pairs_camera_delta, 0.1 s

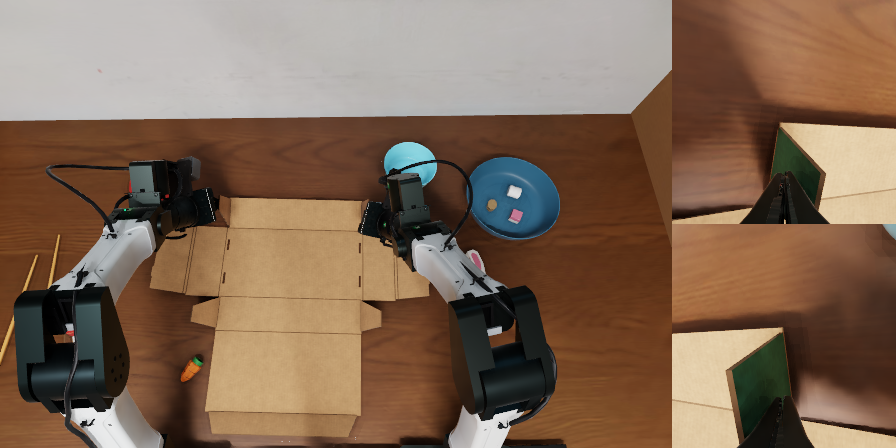R 73 -16 927, -34 -17 93, 91 20 37, 0. L -251 -42 918, 36 -19 91, 91 -15 -39, 0. Camera 896, 1 -41 -91

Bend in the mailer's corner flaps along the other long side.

R: position x=-5 y=-12 z=-21 rotation rx=+2.7 ry=-0.3 rz=+1.1 | L: position x=+3 y=+4 z=-13 rotation rx=+0.6 ry=+0.3 rz=-0.4
